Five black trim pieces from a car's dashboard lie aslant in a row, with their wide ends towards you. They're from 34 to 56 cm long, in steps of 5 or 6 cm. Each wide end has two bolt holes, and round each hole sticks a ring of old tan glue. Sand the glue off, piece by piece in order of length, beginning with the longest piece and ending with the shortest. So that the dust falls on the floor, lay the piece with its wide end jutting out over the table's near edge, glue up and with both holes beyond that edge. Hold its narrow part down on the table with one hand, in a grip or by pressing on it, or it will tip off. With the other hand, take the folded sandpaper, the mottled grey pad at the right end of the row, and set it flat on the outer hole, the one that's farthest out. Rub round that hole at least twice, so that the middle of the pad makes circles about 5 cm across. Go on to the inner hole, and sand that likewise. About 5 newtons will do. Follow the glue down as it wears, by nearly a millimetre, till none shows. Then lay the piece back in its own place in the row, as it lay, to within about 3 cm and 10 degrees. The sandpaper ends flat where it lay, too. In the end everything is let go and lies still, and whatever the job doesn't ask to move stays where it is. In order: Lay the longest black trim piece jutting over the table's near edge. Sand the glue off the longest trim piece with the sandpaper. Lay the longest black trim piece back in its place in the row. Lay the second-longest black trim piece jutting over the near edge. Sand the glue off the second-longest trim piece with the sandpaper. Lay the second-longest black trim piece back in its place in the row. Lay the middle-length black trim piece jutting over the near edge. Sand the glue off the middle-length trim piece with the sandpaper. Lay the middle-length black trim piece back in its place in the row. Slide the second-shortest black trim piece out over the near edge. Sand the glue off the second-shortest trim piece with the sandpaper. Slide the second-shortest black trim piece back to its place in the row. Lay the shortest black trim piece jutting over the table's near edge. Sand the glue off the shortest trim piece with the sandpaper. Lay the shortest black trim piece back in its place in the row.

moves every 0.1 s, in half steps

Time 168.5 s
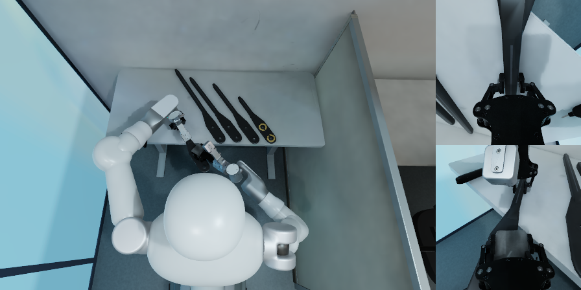C568 R478795366432540561566500575057e582769272 L454798399504599513416510446024e417703325

R508506454e514506459
R494504448
R474504455
R460504466
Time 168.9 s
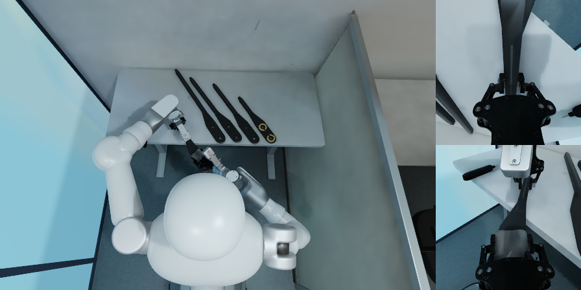C568 R477795359432541562567499574057e582770267 L455798399504599513416510446024e417703325

R449502484
R448502498
R461502522
R474502535
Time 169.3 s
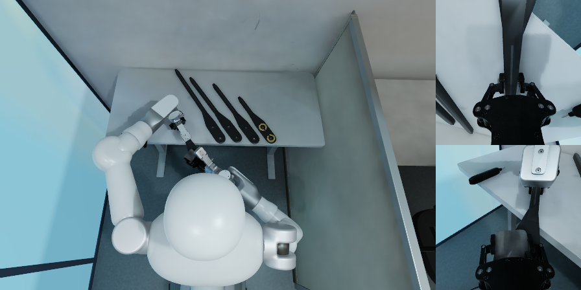C568 R469795359432541561566500575057e576772270 L454798399504599513416510446024e417703325

R494504544
R510504546
R532504541
R548504534
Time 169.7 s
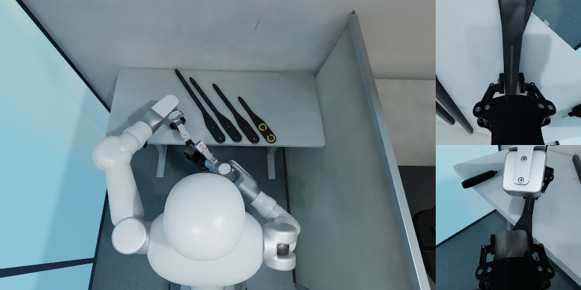C568 R469795367431541560565501576057e575771274 L454798399504599513416510446024e417703325

R557504515
R558504499
R543504476
R530506461
